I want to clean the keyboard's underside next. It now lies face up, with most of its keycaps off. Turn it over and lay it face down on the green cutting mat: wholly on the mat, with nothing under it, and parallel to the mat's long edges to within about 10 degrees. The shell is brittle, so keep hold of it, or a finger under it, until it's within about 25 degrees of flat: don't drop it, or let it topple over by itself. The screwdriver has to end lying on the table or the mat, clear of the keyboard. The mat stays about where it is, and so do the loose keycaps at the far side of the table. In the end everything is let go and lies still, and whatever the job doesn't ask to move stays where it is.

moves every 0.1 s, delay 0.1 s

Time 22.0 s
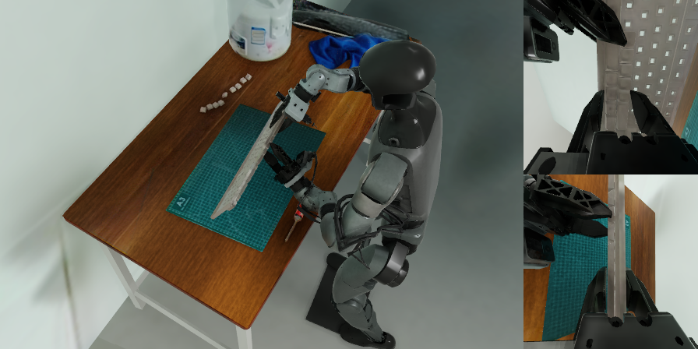C554 R506758471439571465421451537018e574739501 L501757457435452559455587520038e544759392

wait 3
L501499500500501501524
L501499500500501500524
L501500500500501500520
R500498499 L497504500
R500498499 L497505499498499498500
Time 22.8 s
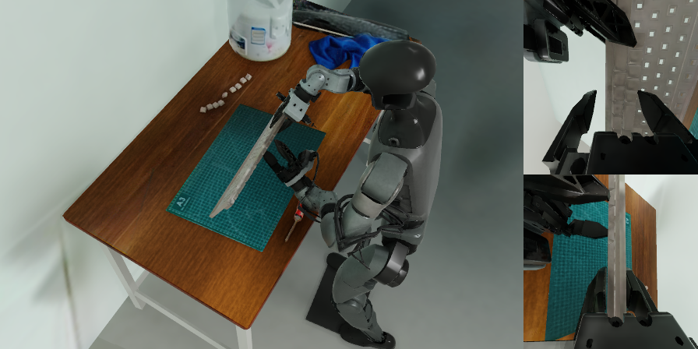C554 R506758471440572466421452539018e574739501 L503755457437449559453585523061e544759392

L496505499498498498500
L497503499
L507508491
L517512484500500498500
L514505474499500493500
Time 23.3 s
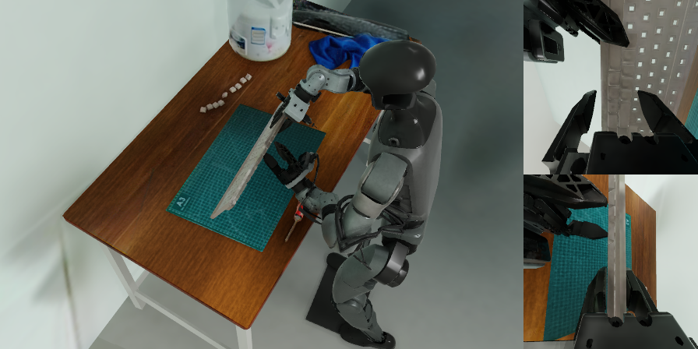C554 R506758471439572465421452538018e574739501 L503758456435452559455587521061e545759390

L507494470499500490500
R499509501502500505490 L495479464499500484500
R497517503504500510490 L486471460500500479500
R496523504507500514490 L476473462500499475500
R495523502508499515490 L472481468501498472500
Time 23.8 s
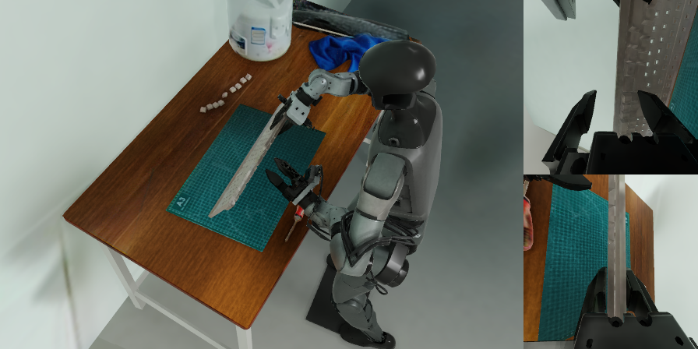C554 R506762473435568468425446537018e578741500 L502754439427470561473595514061e546751373

R495522501507499515490 L468493476501498470500
R495522501507498515490 L466502479499498469500
R496523500507498515490 L464507482499498468500
R497524500507498515490 L464509482499498468500
R497524499507498515490 L463509482499498468500
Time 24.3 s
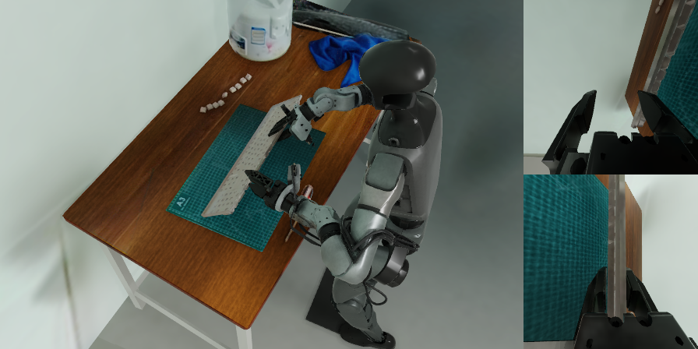C554 R504773476421556476439427530018e586746498 L488754429420509560518598509061e541735362

R497523499506499515490 L461508480498497469500e490483499
R499515497504499510490 L461506481498497470500e488490504
R500508495502498504490 L461505480498497470500
R501502494 L461506479498497470500
R501501494 L462509476497497469500
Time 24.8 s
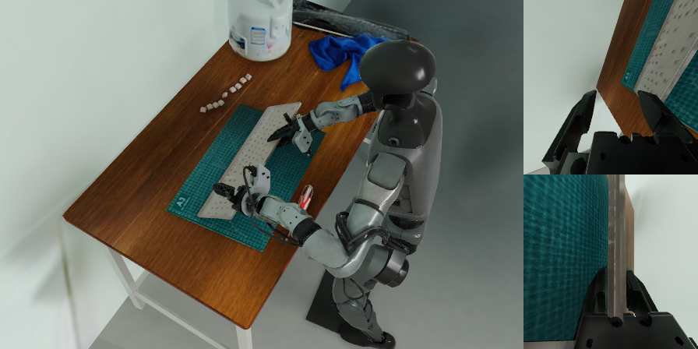C554 R503780477414546479450417524018e588748495 L472758422433548556560580505061e535728364

R500499494 L465513475496497468500
R500500495 L466516474495497467500
R500499495 L478512479496497478500
R500499496 L491510482496497489500
R500499498 L500505488498498497500
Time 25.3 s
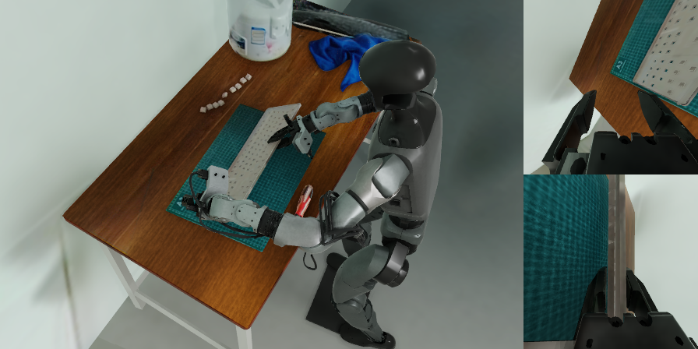C554 R503780476414546478450417523018e588748495 L458763414458574552588548503061e523728376

L498497496
L497496496
L497495497
L497495498
L498495499
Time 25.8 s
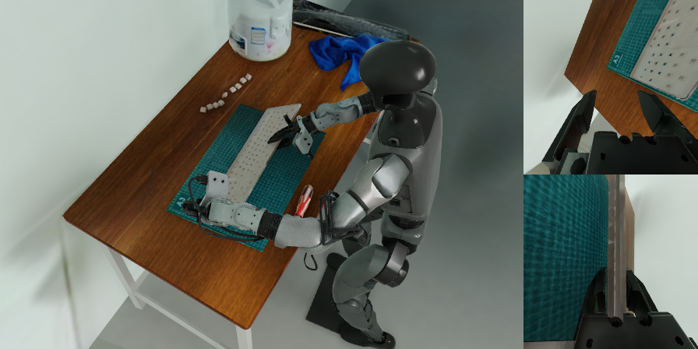C554 R503780476414546478450417523018e588748495 L458764414458575551588547503061e523728376

L498497500
L499498500
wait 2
R500504500
R500508500
R500512500500501500490
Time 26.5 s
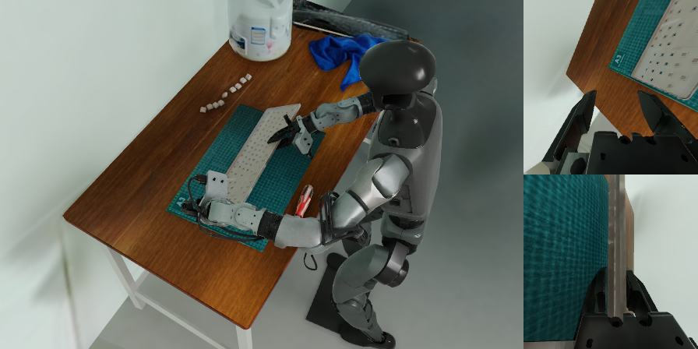C554 R503780475413545478451416524018e588749495 L458763413457574551588548504061e523728375

R501513501
R502512500500501500514
R503513500500500499508
R504514499501500499513
R505515500501500498507
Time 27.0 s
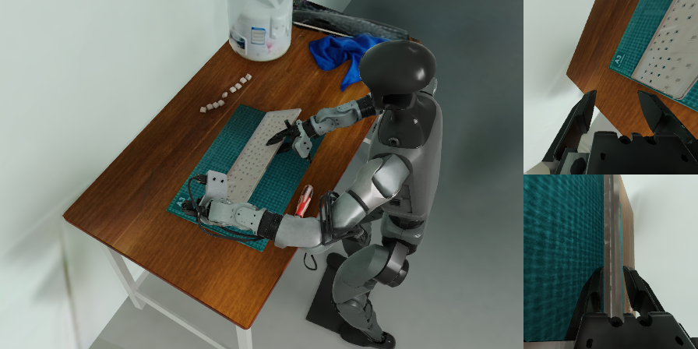C554 R503783475412543478453416525028e588749494 L458763413457574551588548504061e523728375

R505514501
R505514501501500497509
R506515501501500497509
R506514501501500497505
R505512501501500497500
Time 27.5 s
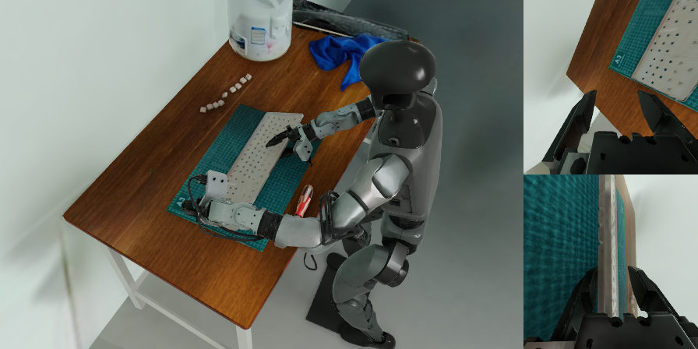C554 R503786475412543478453415524042e587750493 L458763413457574551588548504061e523728376

R505509501501500497500
R504508501500501497500
R504507501
R504507502
R503506502
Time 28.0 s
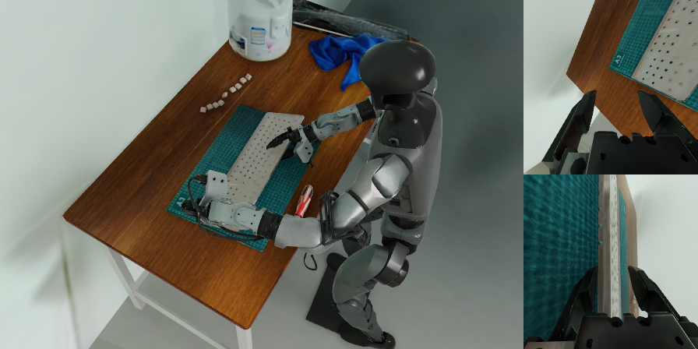C554 R504787474412543478452416525042e588750493 L458763413457574551588548504061e523728376

R502505501
R502503501
hold
hold
hold
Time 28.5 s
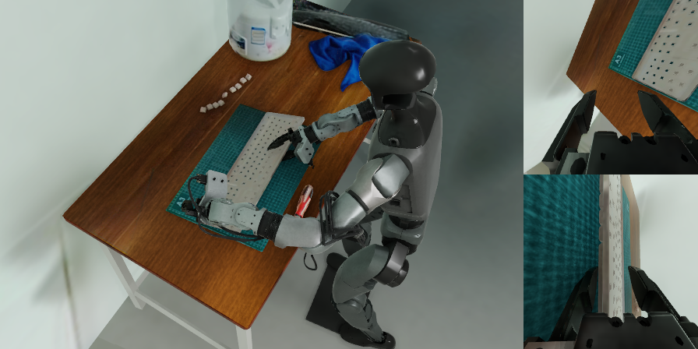C554 R505789475413545479451417525042e588751492 L458763413457574551588548504061e523728376

hold
R507498496
R514497493501499500500
R518493491501498501507
R518489490501498501507
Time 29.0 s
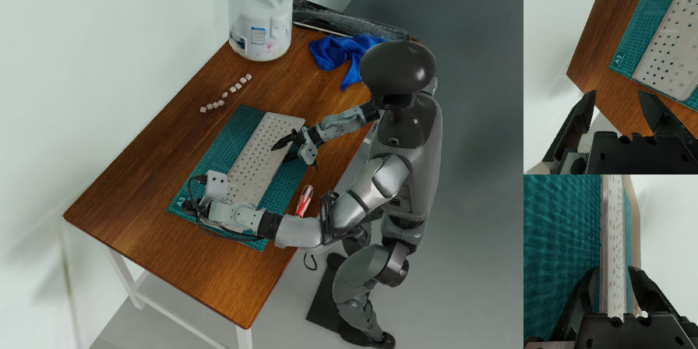C554 R509789473414546479450417524046e592750493 L458763413457574551588548504061e523728376

R518478489501499501510
R517468489501499501507
R516455492501500501510
R516447493500500501507
R510462495
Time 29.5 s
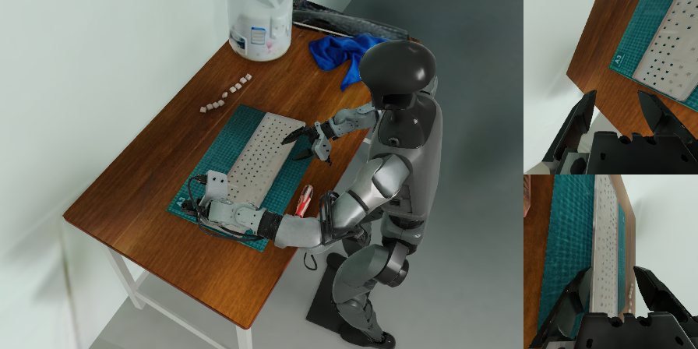C554 R516777469414545478450416523060e599749494 L458763413457574551588548504061e523728376

R505482498
R502498501
R502502502
R501502502
R502502501
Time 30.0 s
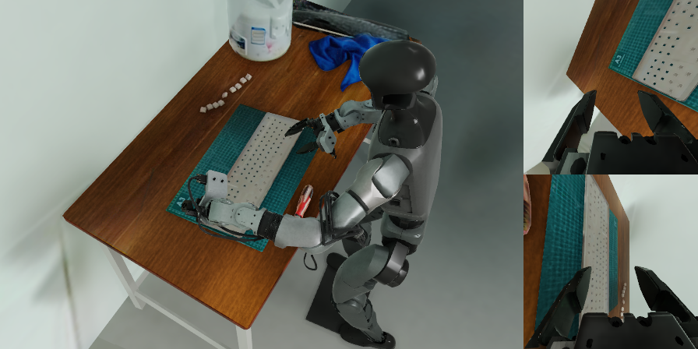C554 R517769468413544478452416524061e601747495 L458763413457574551588548504061e523728376

R501502501
hold
hold
hold
hold
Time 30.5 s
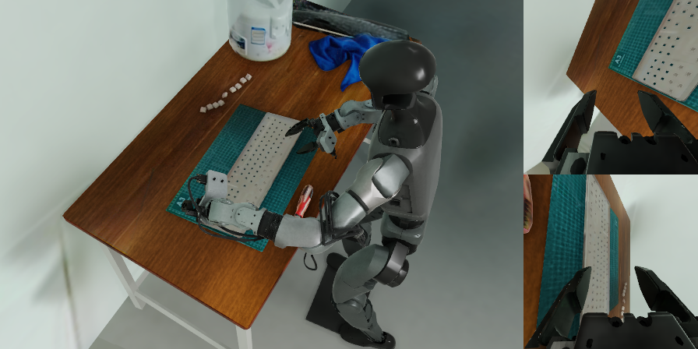C554 R518769468413544478451416524061e601747495 L458763413457574551588548504061e523728376

hold
hold
hold
hold
hold
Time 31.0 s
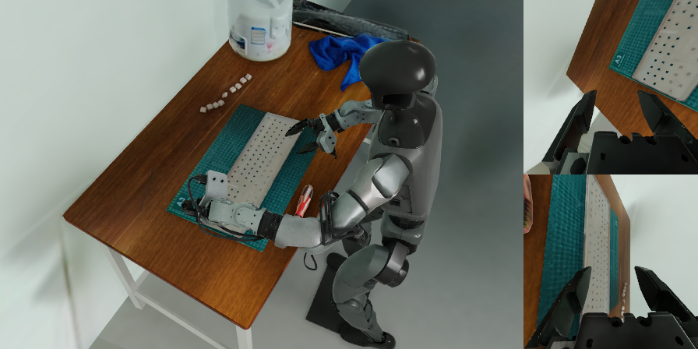C554 R518770468413544478451416524061e601747495 L458763413457574551588548504061e523728376

hold
hold
hold
hold
hold
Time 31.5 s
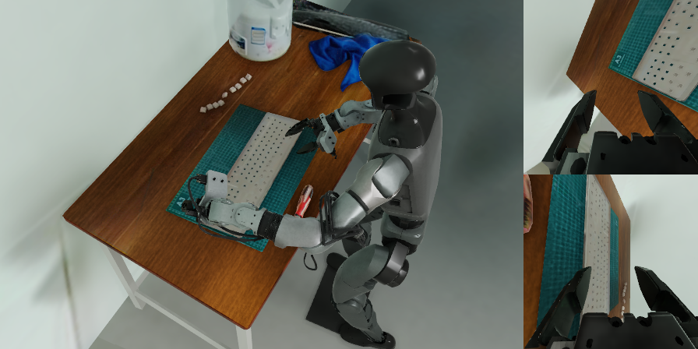C554 R518770468413545478451416523061e601747495 L458763413457574551588548504061e523728376

done
